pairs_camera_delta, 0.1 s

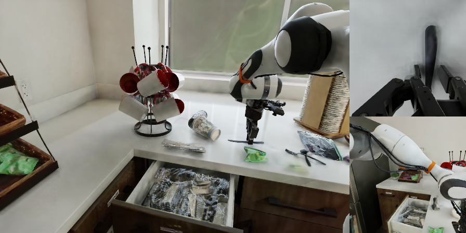R 341 108 977, -1 93 37, -13 36 -92, 32. Camera 467, 1 -93 -37

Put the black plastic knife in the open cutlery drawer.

grip=-32
